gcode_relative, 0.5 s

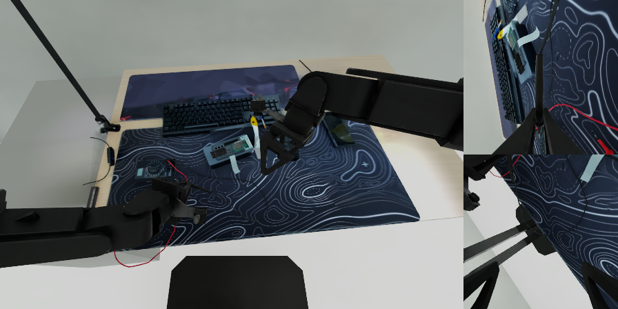R 438 -70 201, -41 34 -85, 66 -53 -53, 93. L 421 140 102, 69 -37 -62, -63 11 -77, 9. Base. Camera 221 25 601, 51 0 -86, 0 -100 0

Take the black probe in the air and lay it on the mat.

T1 G91 G1 X-3.7 Y-11.0 Z2.3 A-0.1 B-0.1 C0.1 S100.0
T2 G91 G1 X-12.0 Y58.0 Z-21.8 A9.3 B26.7 C14.3 S0.0
